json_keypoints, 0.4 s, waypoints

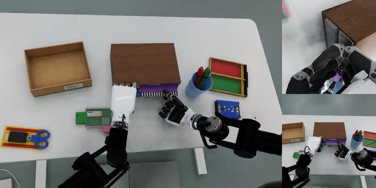R 459 -37 65, 93 36 0, 0 0 -100, 24, tips -45 123 183, -48 170 203, -49 123 148, -68 130 138, -87 137 128. L 448 73 66, 44 -54 -72, 86 0 51, 24, tips 36 113 189, 39 174 200, 43 125 148, 65 130 140, 85 134 133. Camera 136 203 911, 34 -17 -92, -4 -99 17
{"right": {"points": [346.7, -79.9, 65.3, 458.9, -37.1, 87.3, 458.9, -37.3, 43.0], "thumb": [-44.6, 123.5, 183.2], "index": [-47.5, 169.6, 202.7], "middle": [-49.2, 123.3, 148.4], "ring": [-68.2, 129.9, 137.6], "little": [-87.5, 136.5, 127.8]}, "left": {"points": [395.4, 137.4, 152.6, 466.5, 73.1, 77.1, 428.7, 73.0, 54.4], "thumb": [36.3, 113.4, 188.9], "index": [39.0, 174.3, 200.1], "middle": [43.3, 125.0, 147.7], "ring": [64.5, 130.0, 140.3], "little": [85.4, 134.0, 132.8]}}

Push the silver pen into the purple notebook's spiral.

{"right": {"points": [318.1, -88.2, 87.8, 432.6, -51.0, 114.9, 430.3, -46.9, 57.7], "thumb": [-44.6, 122.2, 183.7], "index": [-47.2, 171.6, 202.8]}, "left": {"points": [390.5, 166.2, 184.2, 460.2, 103.2, 104.6, 413.4, 110.4, 76.9], "thumb": [36.3, 112.5, 189.0], "index": [38.9, 175.6, 200.2]}}
